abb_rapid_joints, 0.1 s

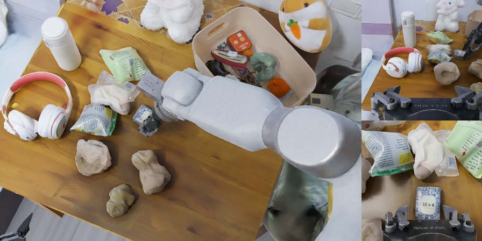R joints -157 -90 74 61 102 -29 -11, 566 88 27, 16 32 -93, 89 -46 -1, 66. L joints 128 -72 -75 -136 -28 31 30, 302 347 188, 79 -20 -58, -24 -97 0, 102. Camera 148 -17 1156, 35 2 -94, 5 -100 0
T_ROB_R: MoveAbsJ [-157.5,-90.2,74.3,61.1,102.4,-29.4,-10.6], vmax, fine, tool0;
T_ROB_R: g_MoveTo 66.4;
T_ROB_L: MoveAbsJ [128.4,-72.3,-74.9,-136.3,-28.4,31.3,30.3], vmax, fine, tool0;
T_ROB_L: g_MoveTo 101.7;

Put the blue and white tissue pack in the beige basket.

T_ROB_R: MoveAbsJ [-158.7,-90.6,74.3,59.9,102.5,-28.9,-10.5], vmax, fine, tool0;
T_ROB_R: g_MoveTo 67.5;
T_ROB_L: g_MoveTo 101.8;
